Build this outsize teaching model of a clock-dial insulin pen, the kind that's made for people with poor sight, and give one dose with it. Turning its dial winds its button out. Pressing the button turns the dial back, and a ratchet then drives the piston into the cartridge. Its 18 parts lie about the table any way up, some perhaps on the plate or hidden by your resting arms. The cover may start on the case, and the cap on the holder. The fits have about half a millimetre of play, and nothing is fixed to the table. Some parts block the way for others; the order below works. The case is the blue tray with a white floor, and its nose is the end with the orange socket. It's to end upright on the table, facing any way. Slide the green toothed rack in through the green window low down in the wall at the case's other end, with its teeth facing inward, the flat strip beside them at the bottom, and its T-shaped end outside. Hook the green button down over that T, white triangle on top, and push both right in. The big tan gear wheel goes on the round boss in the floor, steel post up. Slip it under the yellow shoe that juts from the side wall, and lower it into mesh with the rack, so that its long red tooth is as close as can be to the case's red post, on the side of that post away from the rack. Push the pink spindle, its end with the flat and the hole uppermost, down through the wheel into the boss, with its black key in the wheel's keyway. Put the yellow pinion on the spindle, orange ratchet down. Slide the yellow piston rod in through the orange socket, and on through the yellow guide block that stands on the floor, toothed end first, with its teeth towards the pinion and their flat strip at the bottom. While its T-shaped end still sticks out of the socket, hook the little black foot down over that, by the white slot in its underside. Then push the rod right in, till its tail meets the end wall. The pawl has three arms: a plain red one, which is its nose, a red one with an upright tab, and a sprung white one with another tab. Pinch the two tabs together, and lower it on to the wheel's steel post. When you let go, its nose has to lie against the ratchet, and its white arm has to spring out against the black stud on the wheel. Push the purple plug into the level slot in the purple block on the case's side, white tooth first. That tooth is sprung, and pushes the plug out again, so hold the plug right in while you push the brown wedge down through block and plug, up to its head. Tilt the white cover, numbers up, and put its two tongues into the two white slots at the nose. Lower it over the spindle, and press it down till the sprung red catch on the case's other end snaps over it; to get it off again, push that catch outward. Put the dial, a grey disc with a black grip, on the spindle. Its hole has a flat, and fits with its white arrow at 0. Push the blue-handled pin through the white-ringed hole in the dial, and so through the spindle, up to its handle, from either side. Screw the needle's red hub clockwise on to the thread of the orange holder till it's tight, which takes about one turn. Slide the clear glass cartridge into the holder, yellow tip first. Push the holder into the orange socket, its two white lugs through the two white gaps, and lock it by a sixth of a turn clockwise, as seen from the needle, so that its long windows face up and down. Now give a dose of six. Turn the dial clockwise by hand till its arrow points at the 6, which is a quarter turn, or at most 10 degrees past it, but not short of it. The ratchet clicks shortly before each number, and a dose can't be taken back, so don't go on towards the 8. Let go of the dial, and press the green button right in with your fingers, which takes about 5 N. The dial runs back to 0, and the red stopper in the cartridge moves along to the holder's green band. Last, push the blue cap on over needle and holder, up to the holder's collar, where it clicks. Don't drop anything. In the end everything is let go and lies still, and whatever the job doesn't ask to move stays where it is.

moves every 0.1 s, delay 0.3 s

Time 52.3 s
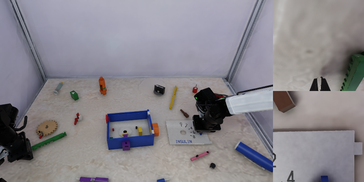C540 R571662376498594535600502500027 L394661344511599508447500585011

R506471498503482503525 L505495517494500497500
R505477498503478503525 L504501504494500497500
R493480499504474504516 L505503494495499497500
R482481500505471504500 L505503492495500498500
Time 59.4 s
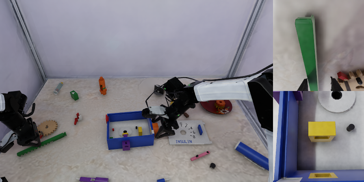C540 R518651368442581494489500599077 L396660359512599510447498585028

R501500499499500500494 L501507493497500500494
R500500499499500500494 L501507493498500500494
R500499499499500500494 L500507494498500500494
R500499499499500500494 L500507495498500500494
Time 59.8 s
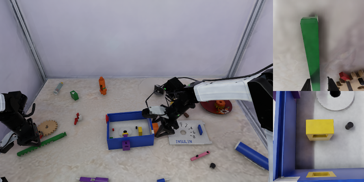C540 R519652369443582494490500599069 L396661358513599510447499585021

R500499499499500500494 L499507495499500501494
R500499499500500500494 L499507496499500501495
R500499500500500500494 L498507497499500501495
R500499500500500500494 L498507497499500501495
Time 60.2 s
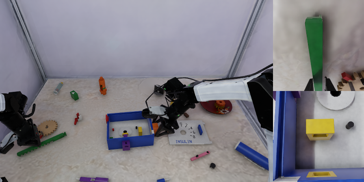C540 R519652369443582494490500599061 L397661358514599508447500585014

R500499500500500500494 L498507497499500501495
R499499500500500500494 L498507496498500501495
R499499500500500500495 L498507495
R500499500500500500495 L499507494
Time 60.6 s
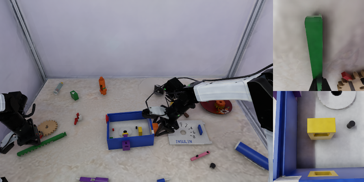C540 R519652368443582494490500599054 L397660358514599509447499585004

R499499500500500500507 L499507494
L499507494
L499507494498500501507
L499507494
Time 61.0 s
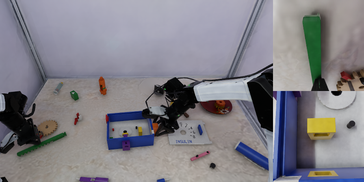C540 R519652368443582494490500599054 L397660358514599510447499585000

L499507494
L499507494
L499507494
L499507494
L499507494
L499507494
L499507494
L499507494
L499507494
L499507494
L499507494
L498503494497500502500
L497498493497499503500
L496495493497499503514
L496492493497499503508
L495492494497499503516
L496491494497500503508
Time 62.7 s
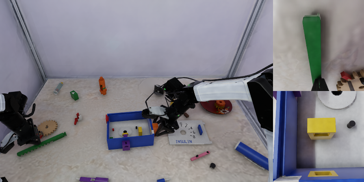C540 R519652368444582494490500599054 L396660358514599510447499585002

L496490495498500503521
L496489496498500502513
L497489500500500501509
L497488502
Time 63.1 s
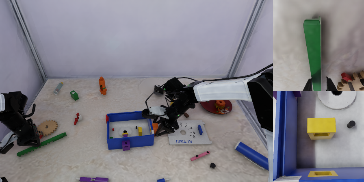C540 R519652368444582494490500599054 L396660357512599508447500585020

L497488503
L497488504
L497488504
L497488504
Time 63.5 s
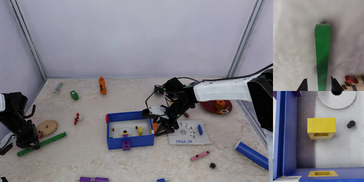C540 R519652368444582494490500599054 L396661356512599505447502585030

L497489505
L498491504
L499496502
hold
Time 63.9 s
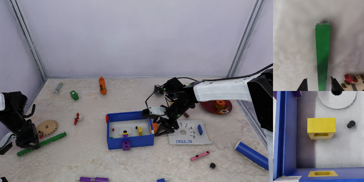C540 R519652368444582494490500599054 L396659356512599505447502585030

hold
hold
hold
L500506500
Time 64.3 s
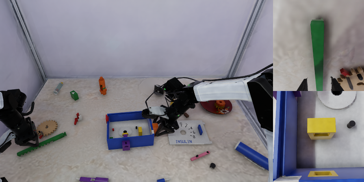C540 R519652368444582494490500599054 L396658357511599507447500585030

L501509501
L501512501
L502514500
L501517499
L502520497
L503521495
L503519495
L503516495
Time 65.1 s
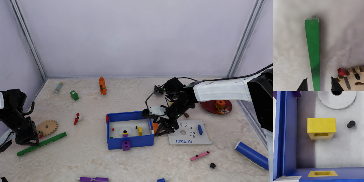C540 R519652368444582494490500599054 L395658358511599509447498585030

L503514496
L503513495
L503512494
L503512493
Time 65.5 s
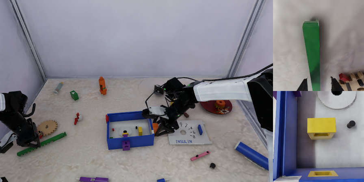C540 R519652368444582494490500599054 L395660358511599509447498585030

L503512493
L503510494
L502506497
hold
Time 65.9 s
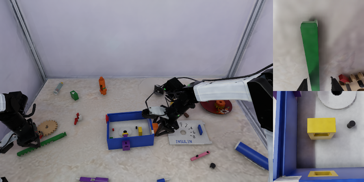C540 R519652368444582494490500599054 L395662358511599508447499585030

hold
hold
hold
L500500499500500500494
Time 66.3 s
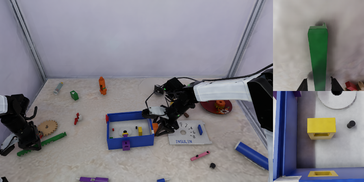C540 R519652368444582494490500599054 L396664357511599507447500585030

L500500499500500500494
L500500499500500500488
L500499500500500500488
L500499501500500500488
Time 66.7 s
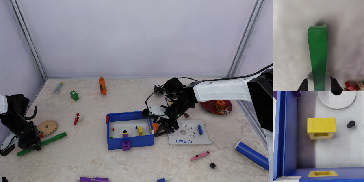C540 R519652368444582494490500599054 L396664357511599507447500585028

L500499501500500500491
L500499501501500500492
L500499501501500500495
L500499501501500500495
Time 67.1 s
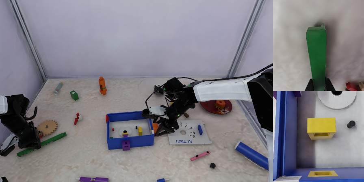C540 R519652368444582494490500599054 L396664356511599507447500585013

L500499501500500500504
hold
hold
hold
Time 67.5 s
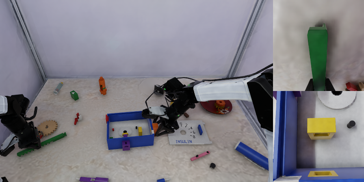C540 R519652368444582494490500599054 L396664356511599507447500585013

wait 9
L503485501
L506471501
L509458501
L509451498
L507465493501521502500
L504481488501543504500
